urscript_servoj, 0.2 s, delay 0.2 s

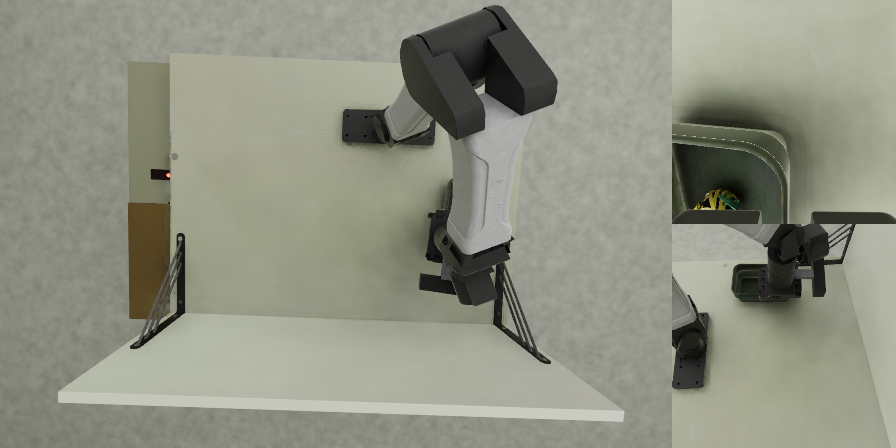R joints 23 88 48 -47 -10 27, 177 127 33, -1 19 -98, -7 -98 -19, 3. Camera 154 -112 717, 8 1 -100, -4 100 1
servoj([0.3938, 1.5280, 0.8418, -0.8191, -0.1761, 0.4647])
rq_move(246)

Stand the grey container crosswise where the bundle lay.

servoj([0.3990, 1.4845, 0.9449, -0.9717, -0.1670, 0.4708])
rq_move(255)
